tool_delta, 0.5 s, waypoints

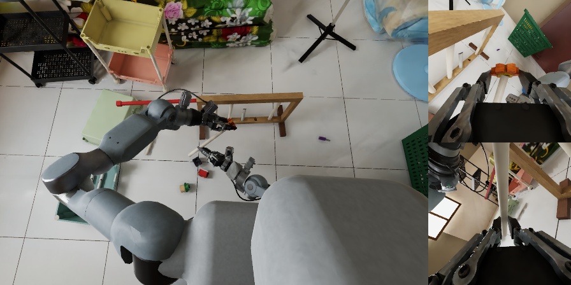R -60 998 262, -82 6 57, 37 82 44, 15. L 76 898 335, 89 46 1, 32 -61 -73, 54. Camera 1201, 0 96 28, 100 0 0

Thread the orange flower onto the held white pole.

R500500500500500500485 L494498498492511508459
